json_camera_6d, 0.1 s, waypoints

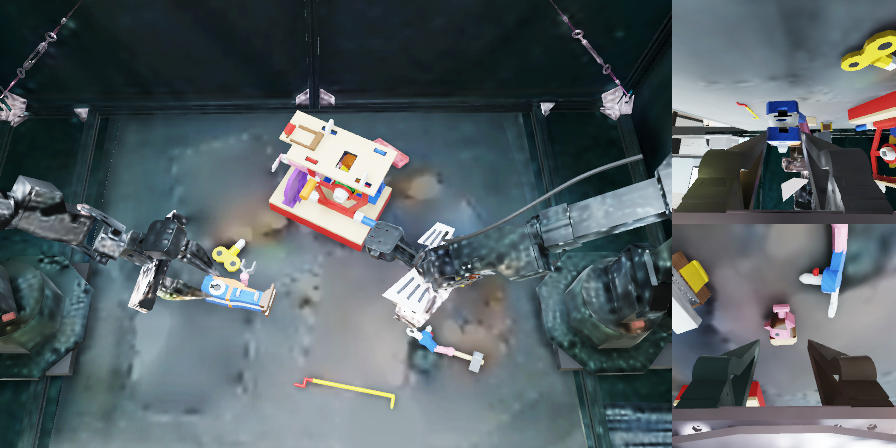R 122 112 964, -24 32 92, -53 75 -40, 45. L -195 92 925, 81 43 39, 24 -86 45, 30. Camera 961, 1 -45 -89
{"right": {"position": [0.122, 0.112, 0.964], "rotation": [0.817, 0.576, 0.011, -0.526, 0.753, -0.395], "gripper": 0.045}, "left": {"position": [-0.195, 0.092, 0.925], "rotation": [-0.533, 0.275, 0.800, 0.237, -0.859, 0.454], "gripper": 0.030}}

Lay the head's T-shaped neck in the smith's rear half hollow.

{"right": {"position": [0.117, 0.118, 0.977], "rotation": [0.822, 0.570, 0.007, -0.520, 0.756, -0.399], "gripper": 0.046}, "left": {"position": [-0.196, 0.093, 0.925], "rotation": [-0.532, 0.271, 0.802, 0.239, -0.861, 0.449], "gripper": 0.000}}
